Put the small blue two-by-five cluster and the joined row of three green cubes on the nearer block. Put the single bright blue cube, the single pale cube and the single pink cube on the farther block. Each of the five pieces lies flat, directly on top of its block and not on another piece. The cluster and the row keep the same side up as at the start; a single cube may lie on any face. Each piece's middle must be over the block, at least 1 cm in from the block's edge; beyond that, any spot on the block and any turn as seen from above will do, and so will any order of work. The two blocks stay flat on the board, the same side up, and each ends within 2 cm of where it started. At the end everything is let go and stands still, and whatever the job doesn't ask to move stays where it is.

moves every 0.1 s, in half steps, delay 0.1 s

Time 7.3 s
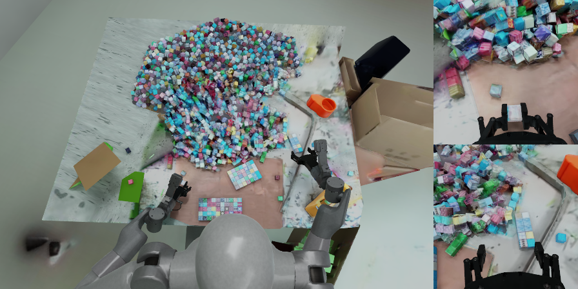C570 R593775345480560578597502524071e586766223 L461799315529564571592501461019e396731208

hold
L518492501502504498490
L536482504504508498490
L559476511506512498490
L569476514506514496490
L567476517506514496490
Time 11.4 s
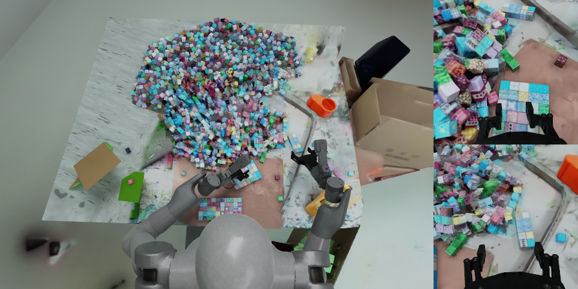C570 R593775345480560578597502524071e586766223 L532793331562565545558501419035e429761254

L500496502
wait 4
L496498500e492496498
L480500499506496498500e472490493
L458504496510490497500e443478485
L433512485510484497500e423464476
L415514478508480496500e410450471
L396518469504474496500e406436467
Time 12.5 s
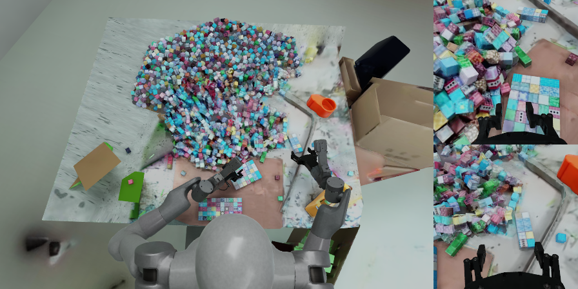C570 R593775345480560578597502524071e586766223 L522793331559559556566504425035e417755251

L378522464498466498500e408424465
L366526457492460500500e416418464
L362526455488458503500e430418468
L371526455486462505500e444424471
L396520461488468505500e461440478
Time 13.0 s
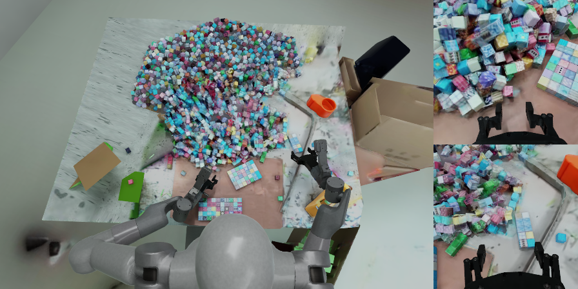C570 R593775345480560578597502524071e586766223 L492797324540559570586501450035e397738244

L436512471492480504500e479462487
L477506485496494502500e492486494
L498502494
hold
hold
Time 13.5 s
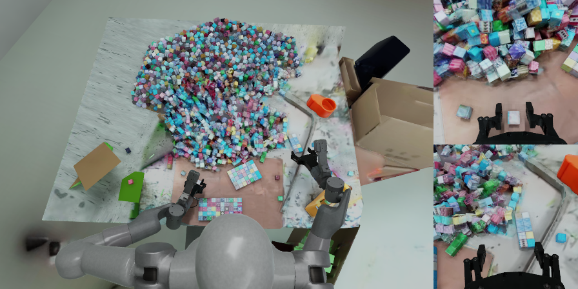C570 R593775345480560578597502524071e586766223 L478799318527564571593501464035e391729241

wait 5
L500520500500506500509
L500538500500512500509
L494546500500508502506
L494540500
L500530498
L500522498
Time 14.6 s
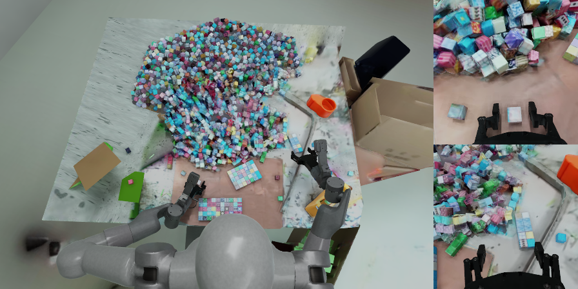C570 R593775345480560578597502524071e586766223 L478807318531564570591501458043e392731241

L502512500500500500460
L502506500500500500460
L502502500500500500470
L500502500500500500483
L500502500500500500483
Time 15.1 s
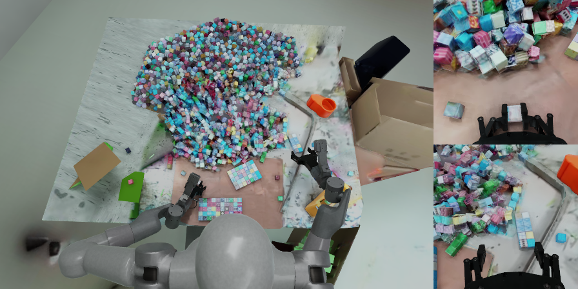C570 R593775345480560578597502524071e586766223 L478809318532564570591501458018e392731241

L500502500500500500483
L500482500
L500462500
L500446504
L498446506
L498466506
L500486504
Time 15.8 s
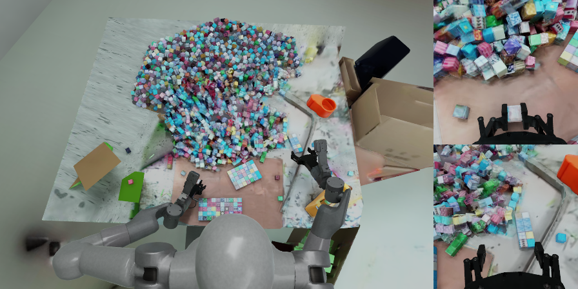C570 R593775345480560578597502524071e586766223 L478800317532565569591500458019e390727240

L500498502
hold
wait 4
L516490507502504500490
L533480510502508500490
L553476513504510498490
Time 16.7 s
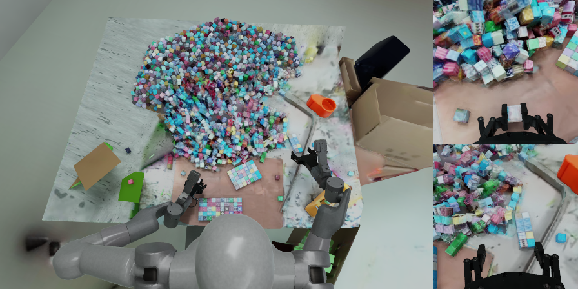C570 R593775345480560578597502524071e586766223 L480799318532565569590501456019e391728241

L567476517504512496490
L559480515502510498490
L557486517500510498490
L565490519500512500490
L571488520502514500490
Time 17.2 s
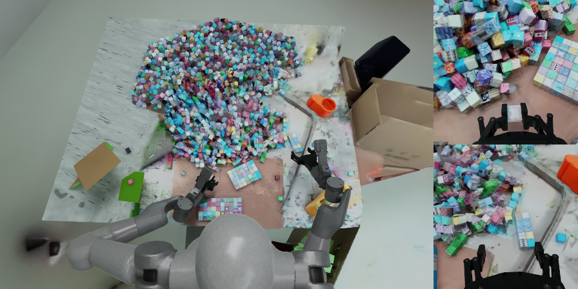C570 R593775345480560578597502524071e586766223 L493795321539563567586501449019e396735246

L573492520500514498490
L571496520500512500490
L571498520500512500490
L543498512500508500490
L543502512500508500490
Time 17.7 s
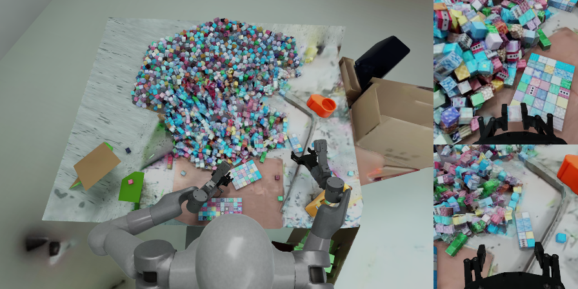C570 R593775345480560578597502524071e586766223 L512793326547563561579501439019e408745257

L559508513498512500490
L571506516498514500490
L567516519500512500490
L567524519500512500490
L543520512500510500490
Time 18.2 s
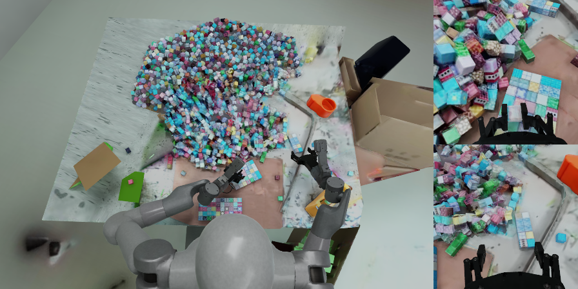C570 R593775345480560578597502524071e586766223 L525796330552564556573501432019e417749265

L522522507500506500490
L512534503500504502490
L508530500
L502520500
L500510500500500498518
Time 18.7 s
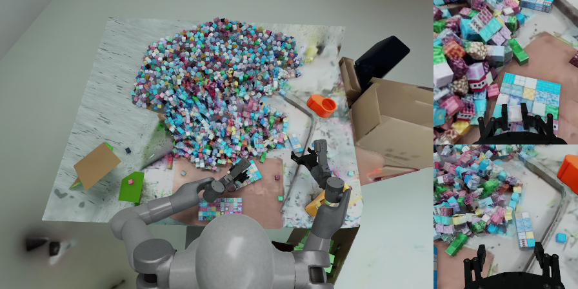C570 R593775345480560578597502524071e586766223 L532803332555564553569501427019e422751268

L502506498500500498518
L500504498498500500514
L498502498
L500480498
L500458498
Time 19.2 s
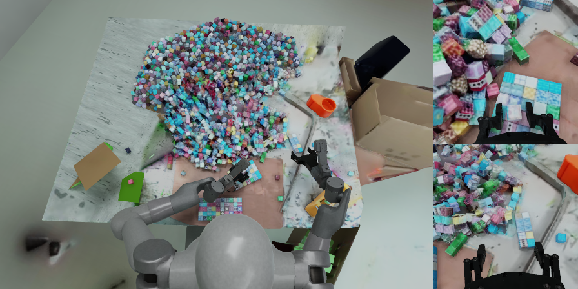C570 R593775345480560578597502524071e586766223 L532803331555564553569501427034e422751268

L500442502
L500440504
L500462504
L500486502
hold
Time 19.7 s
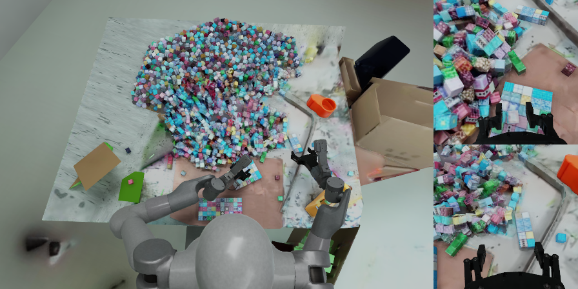C570 R593775345480560578597502524071e586766223 L533793332556564553569500427034e422749270

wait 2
L512500501500500498500e506498508
L544502506498494492500e532498528
L585504514493488486500e565494557
L607510517491482488500e594482577
L601518525494476494500e613466586
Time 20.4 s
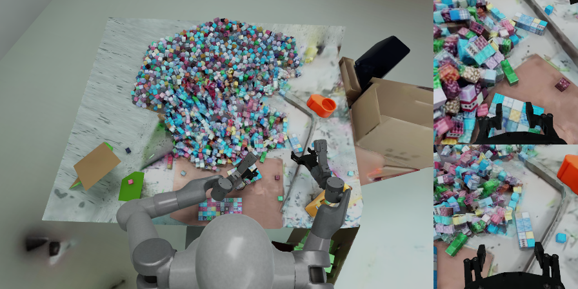C570 R593775345480560578597502524071e586766223 L544794333556563554574492433035e430748277

L582524530498470504500e620450582
L550524539503466512500e622438570
L524514545509468516500e609436554
L502502548513472515500e586444536
L498494532511482511500e555462519
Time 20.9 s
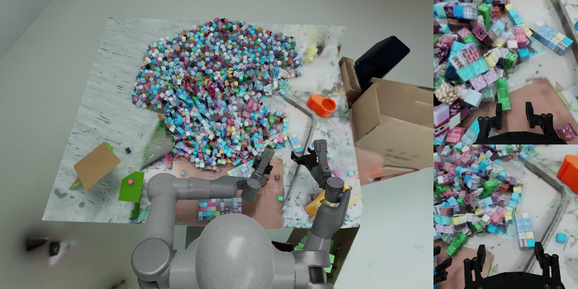C570 R593775345480560578597502524071e586766223 L557800342534566568591496458035e457736294

L501494516504494506500e522484507
L502498506
hold
hold
hold
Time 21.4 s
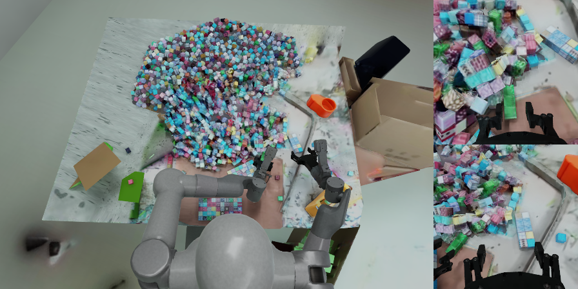C570 R593775345480560578597502524071e586766223 L557799345528565571593501463035e463733296

L500518500
L498536500502498498500
L500544496
L502542494
L502530496
L500522498e501524484
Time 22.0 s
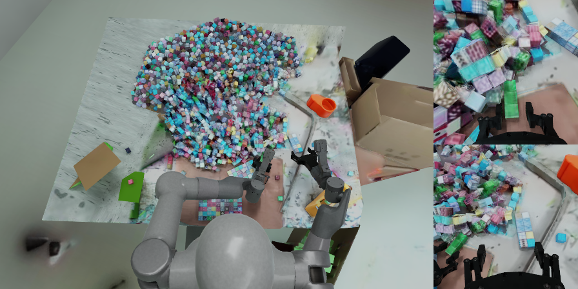C570 R593775345480560578597502524071e586766223 L556807345527564572593500464035e464736294

L502512498500500500466e497520488
L500508496498500500466
L500502498500500500479
L500500500500500500482
L500500500500500500482
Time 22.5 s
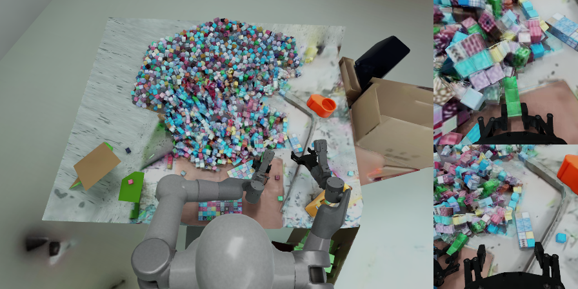C570 R593775345480560578597502524071e586766223 L557809345528564572593500464020e464738292

L500500500500500500482
L505484490
L511466479
L513450485
L508444496
L502462502e490496503
L502486502e494506498
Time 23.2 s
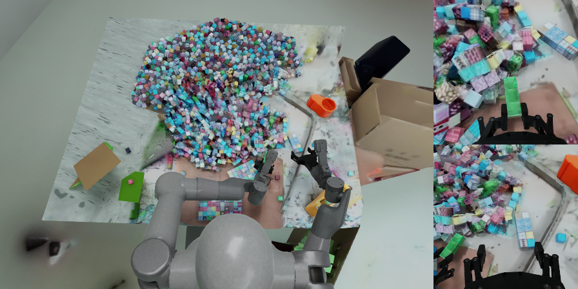C570 R593775345480560578597502524071e586766223 L558800342527564572593501464020e464736294

hold
hold
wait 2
L491498488500506500490
L481498479500514500490
L466496468500522500490
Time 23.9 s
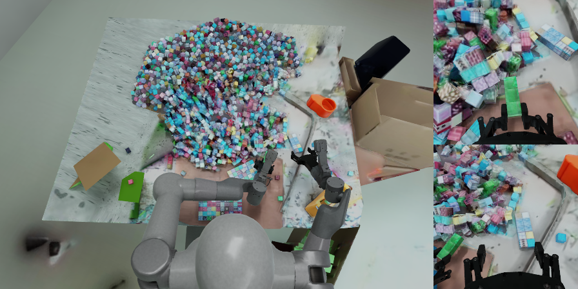C570 R593775345480560578597502524071e586766223 L557799341530564571592500461020e460736294

L458492458502528500490
L449492453502530500490
L447492451502530500490
L458494466502522500490
L458494466500522500490
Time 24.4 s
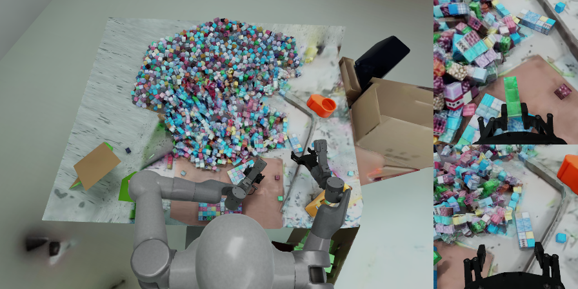C570 R593775345480560578597502524071e586766223 L547798330546563563581500441020e442732295

L452492458500526500490
L450494467502522502490
L450496465502522502490
L448494459500524500490
L446496463500522500490
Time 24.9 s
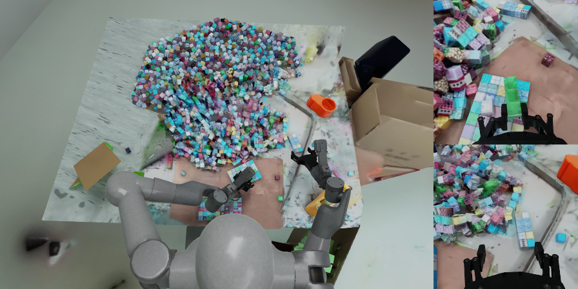C570 R593775345480560578597502524071e586766223 L535796319559563551565500424020e424723292

L444494465500522500490
L442494463500522500490
L440494465502520502490
L440496463500520502490
L438496463500520500490
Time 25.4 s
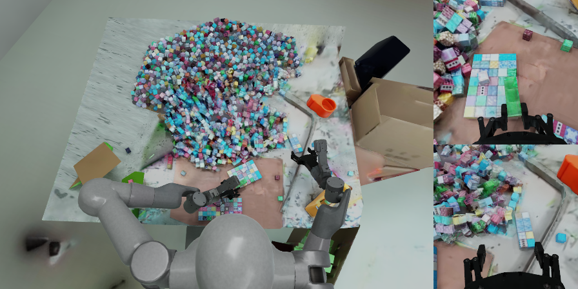C570 R593775345480560578597502524071e586766223 L521796309569563537547501412020e408713284

L436496467500520500490
L436498467500518502490
L436498469500518502490e446484429
L436498467500518500490e450490422
L434504469498514500490
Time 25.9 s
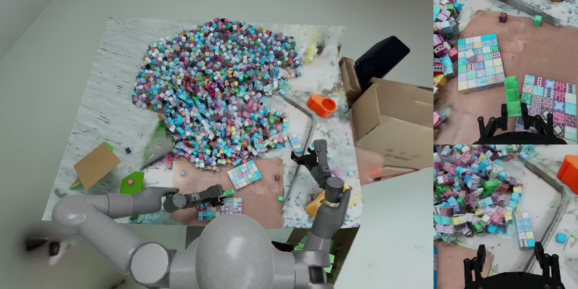C570 R593775345480560578597502524071e586766223 L506795299574563523528501404020e395706270

L434506469498514502490
L437506475500514502490
L437512477500512502490e477500435
L437520477500512502490e481504439
L457516486500506500490
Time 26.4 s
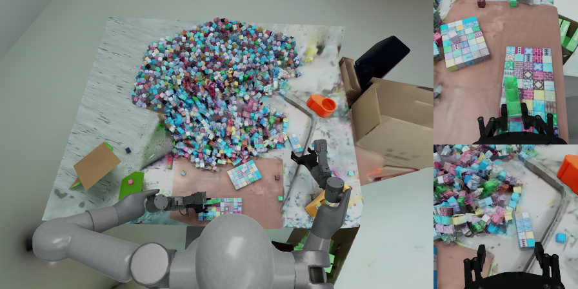C570 R593775345480560578597502524071e586766223 L490797290576564511514501401020e387703255

L478522495500504500490
L488530495500506500490
L492530494
L498520496
L502510498500500500517
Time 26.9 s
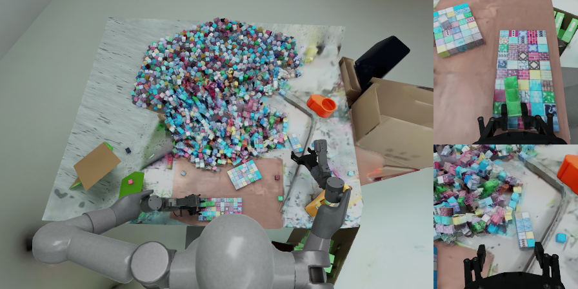C570 R593775345480560578597502524071e586766223 L484803289576564508510501401020e387705253

L502504498500500500517e500510492
L502500498500500500514e497508490
hold
L500478498
L500458498
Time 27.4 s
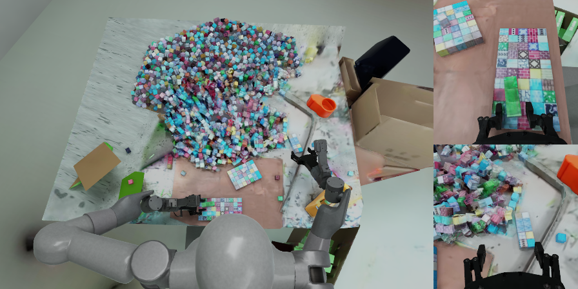C570 R593775345480560578597502524071e586766223 L484803289576565508510501401035e387706252

L502444504500500498509
L502440504500500498509
L502462506502500500506
L502486504
L502496502
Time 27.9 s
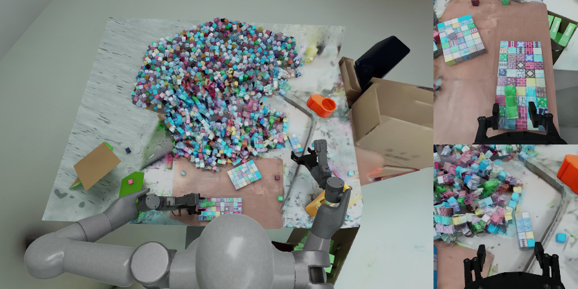C570 R593775345480560578597502524071e586766223 L484793289576565508510500401043e385702245

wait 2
L500496506500496498500e500500498
L497492524502484494500e500500492
L489490551501466488500e497500486
L470492570499452484500e497500480
L442498587499438484500e497498474
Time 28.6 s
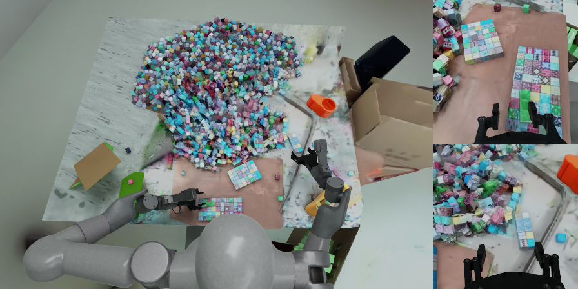C570 R593775345480560578597502524071e586766223 L483791297577559522527500404043e385702243

L409504601499426486500e496496470
L371512599497418488500e496494468
L334520589498412494500e498490466
L303530566496408500500e498488466
L286534535494410502500e498488470
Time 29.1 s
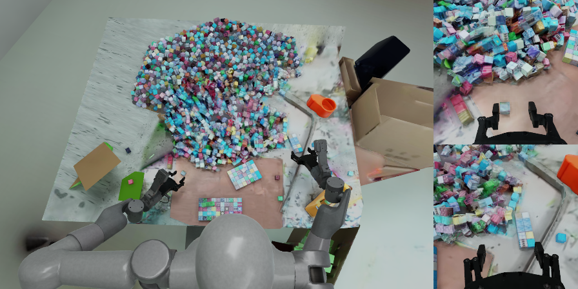C570 R593775345480560578597502524071e586766223 L451792322547552571585494448043e384700235

L282536503494414506500e501486472
L295532479493422510500e501488476
L328526461492436508500e501488478
L368516459494452508500e501490484
L420508470496472506500e500492492
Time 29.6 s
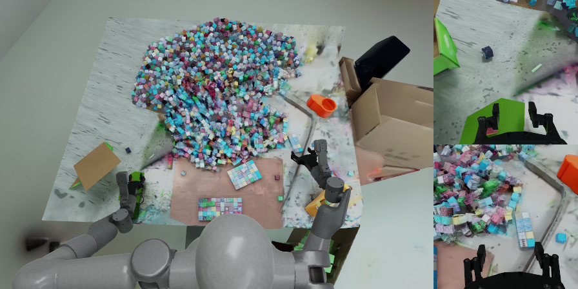C570 R593775345480560578597502524071e586766223 L403799322491556582599498512043e384698229

L471504487498490502500e500496496
L494502496
hold
hold
hold
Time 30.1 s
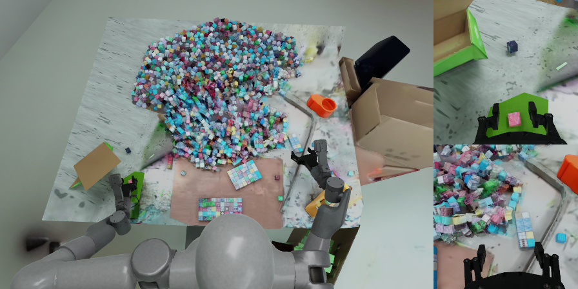C570 R593775345480560578597502524071e586766223 L394800318480557579597501524043e384697229

hold
L500518498500494500500
L500536498500486500500
L508546498500492498500
L508544498500498500500
L502534496
L504524498
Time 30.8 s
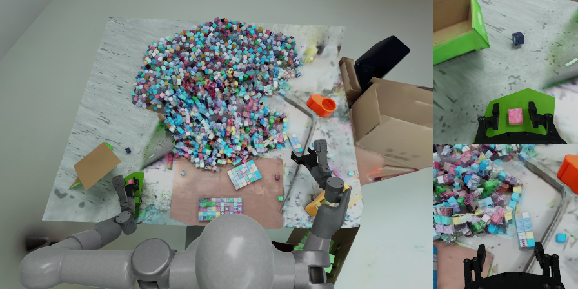C570 R593775345480560578597502524071e586766223 L393807319475557578595501530043e384702237

L502514498498500500460
L502506498498500500460
L500504498500500500470
L500502500500500500483
L502502498500500498482
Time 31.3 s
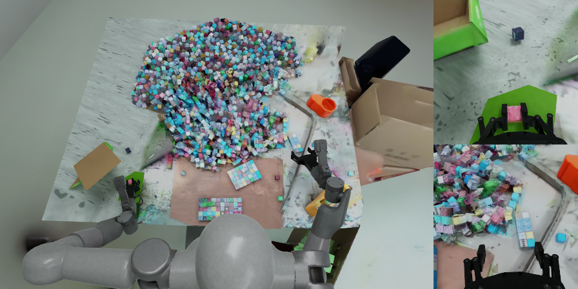C570 R593775345480560578597502524071e586766223 L394810318474557578595501531019e384703238

L502502498500500498482
L502482498
L502462498
L500448504
L500448504
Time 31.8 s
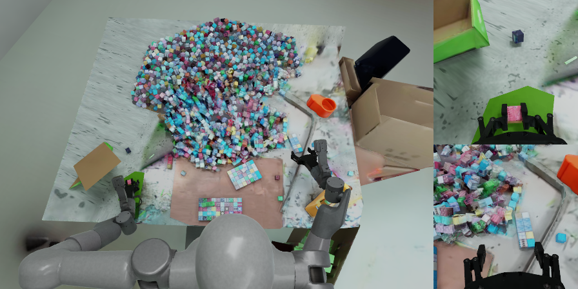C570 R593775345480560578597502524071e586766223 L394807318475558578595501530019e384701235

L500468504
L500486504
L504496502
L504498502
L502498502
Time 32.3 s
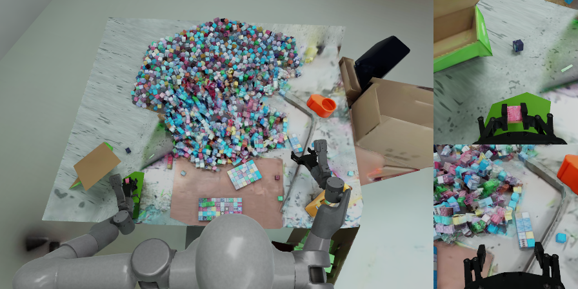C570 R593775345480560578597502524071e586766223 L393800318475557578595500531019e384698230

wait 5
L522496503500506500490
L540492506500512502490
L558490505500518500490
L568488506502522500490
L560490505502518500490
L560494503500516500490
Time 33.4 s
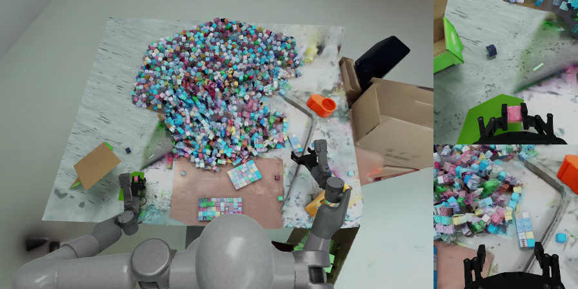C570 R593775345480560578597502524071e586766223 L406797320485556582599501517019e384698230

L570494502498520500490
L574494504500522498490
L544496504500514498490
L546498502500514500490
L562494505500518500490
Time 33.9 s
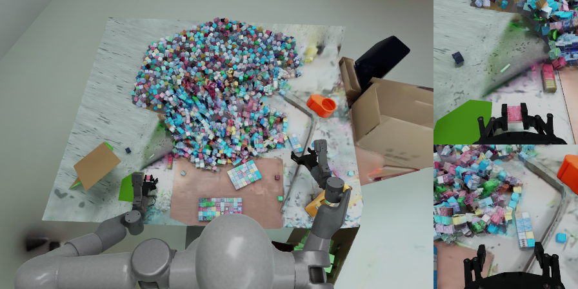C570 R593775345480560578597502524071e586766223 L420796321497556583600501503019e384699231

L576494506498522498490
L546494506500514500490
L546494506502514500490
L562496505500518500490
L578494506500522498490
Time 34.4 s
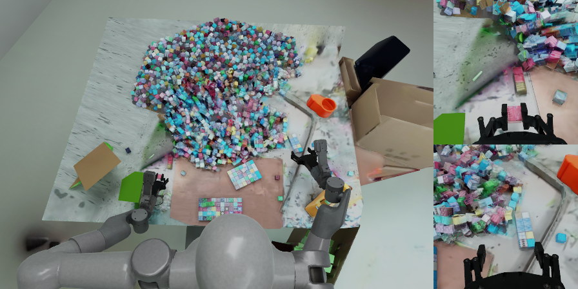C570 R593775345480560578597502524071e586766223 L435794322511556582599501486019e384700234

L548496506500514498490
L546496504500514500490
L562496505500518500490
L579494508500522498490
L548496506500514500490
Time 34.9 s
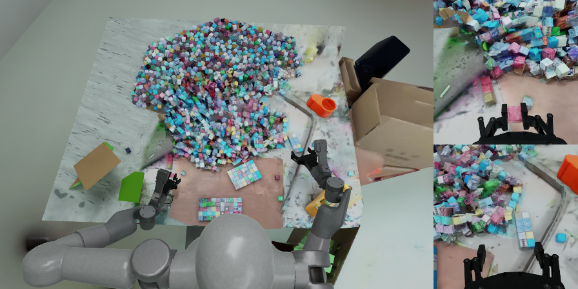C570 R593775345480560578597502524071e586766223 L450793323524556579596501470019e384703240

L546496506500514500490
L562498505500518500490
L577496508500522500490
L546498504500514500490
L546496506500514500490
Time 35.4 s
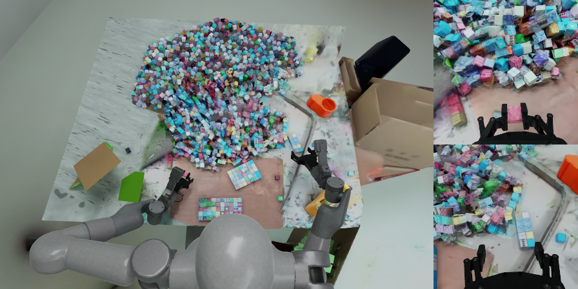C570 R593775345480560578597502524071e586766223 L465793324536557574590501456019e386706247

L560500505500518500490
L575498508500522498490
L544500506500514500490
L544498506500512500490
L560502505500518502490
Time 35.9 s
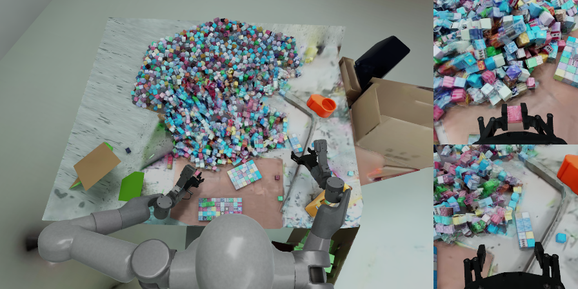C570 R593775345480560578597502524071e586766223 L478792325545557569583500445019e388709254

L577500508500522500490
L544500506500514500490
L544502506500514500490
L560506507500518500490
L576504506500522500490
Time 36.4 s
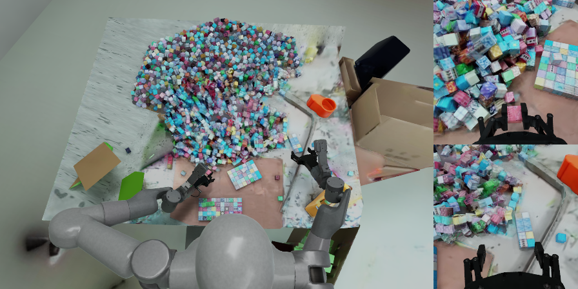C570 R593775345480560578597502524071e586766223 L493793326556558560573501432019e393712264

L544502504500512500490
L544504506500512500490
L560512507500518500490
L574510506502522500490
L570518506500522500490
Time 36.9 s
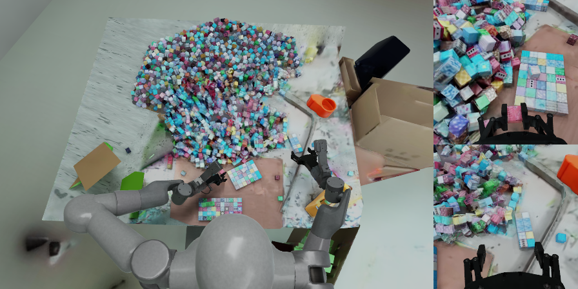C570 R593775345480560578597502524071e586766223 L507794327564557551563500422019e399715274

L568522506500522500490
L546518506500514500490
L528524503500510500490
L518536501500510500490
L510536497
